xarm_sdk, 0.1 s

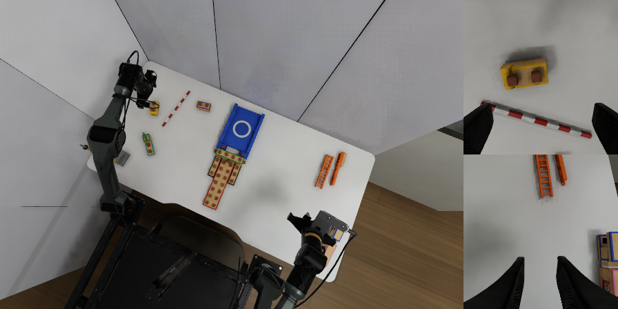R 251 -352 235, 53 -7 -85, -12 -99 0, 28. L 459 439 117, 6 4 -100, 97 22 7, 89. Camera 153 -96 1151, 20 10 -97, 42 -91 0
right.set_servo_cartesian([251.1, -352.5, 235.4, 179.8, -32.3, -6.8])
right.set_gripper_position(234)
left.set_servo_cartesian([459.2, 438.7, 116.8, 176.0, -1.6, 102.9])
left.set_gripper_position(757)

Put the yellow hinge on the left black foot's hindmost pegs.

right.set_servo_cartesian([251.1, -352.4, 235.4, 179.9, -32.2, -6.8])
right.set_gripper_position(240)
left.set_servo_cartesian([446.1, 446.1, 89.3, 179.5, -0.1, 110.7])
left.set_gripper_position(765)
